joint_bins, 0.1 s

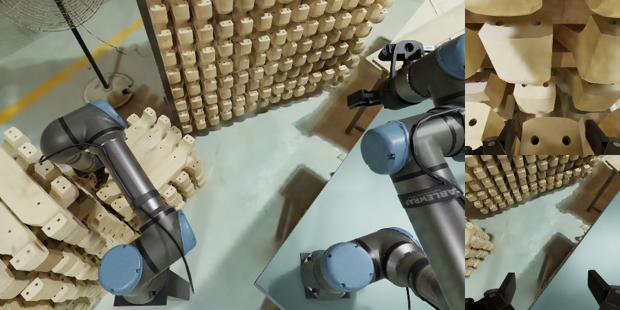R joints -73 -54 -112 -79 84 14, 367 -353 408, 46 0 -89, 1 -100 1, 87. L joints -54 -164 -83 -36 134 -112, 464 701 -287, -55 49 -68, 62 78 5, 82. Camera -95 10 961, 50 -1 -87, -1 -100 1

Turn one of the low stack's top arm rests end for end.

128 128 128 128 128 128 255 128 130 127 127 128 128 242
